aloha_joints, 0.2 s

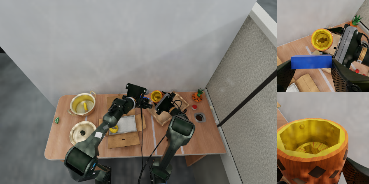R joints -30 111 -47 -70 -56 -6, 435 -191 104, 83 45 -34, 56 -62 55, 82. L joints -32 82 -67 -13 35 2, 337 -75 249, 56 -47 -68, -49 -85 19, 56. Camera -122 -37 1001, 56 -2 -83, -3 -100 0
[-0.559, 1.427, -1.173, -0.225, 0.615, 0.031, 0.56, -0.523, 1.945, -0.819, -1.221, -0.976, -0.112, 0.82]

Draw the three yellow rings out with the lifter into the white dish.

[-0.574, 1.450, -1.189, -0.246, 0.580, 0.038, 0.40, -0.523, 1.945, -0.819, -1.221, -0.976, -0.112, 0.60]
